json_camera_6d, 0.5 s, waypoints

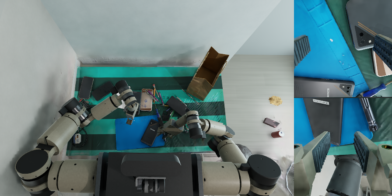R 84 226 1136, -41 47 78, 88 44 20, 31. L -86 111 1197, -3 30 95, 35 -89 29, 76. Camera 1226, 1 -30 -95
{"right": {"position": [0.084, 0.226, 1.136], "rotation": [0.245, -0.764, 0.596, 0.876, 0.438, 0.201], "gripper": 0.031}, "left": {"position": [-0.086, 0.111, 1.197], "rotation": [-0.938, -0.337, 0.082, 0.345, -0.892, 0.293], "gripper": 0.076}}

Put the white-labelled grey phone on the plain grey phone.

{"right": {"position": [0.084, 0.226, 1.136], "rotation": [0.243, -0.765, 0.596, 0.877, 0.436, 0.203], "gripper": 0.030}, "left": {"position": [-0.033, 0.201, 1.173], "rotation": [-0.906, -0.405, 0.120, 0.423, -0.863, 0.276], "gripper": 0.076}}
